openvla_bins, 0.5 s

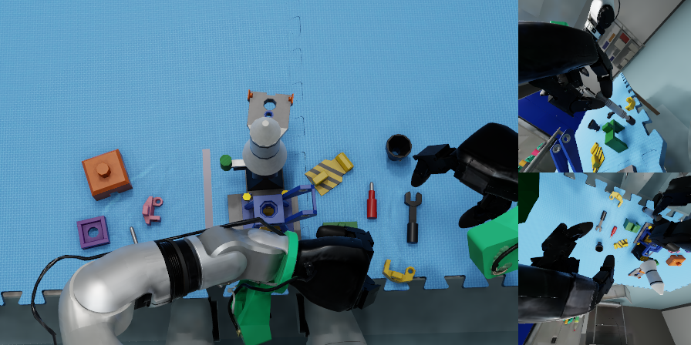R 221 33 879, -33 44 84, -77 -63 3, 61, tips -5 47 136, -8 117 134, -43 38 56. L 111 117 932, 38 -25 89, -79 -59 17, 9, tips 11 -80 129, 11 -91 130, -37 -38 67. Camera 1040, 0 -29 -96

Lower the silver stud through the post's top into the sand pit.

128 128 128 128 128 128 145 128 128 128 128 128 128 128 128 128 109 133 97 129 122 104 0 128 128 128 128 128 128 128 128 128
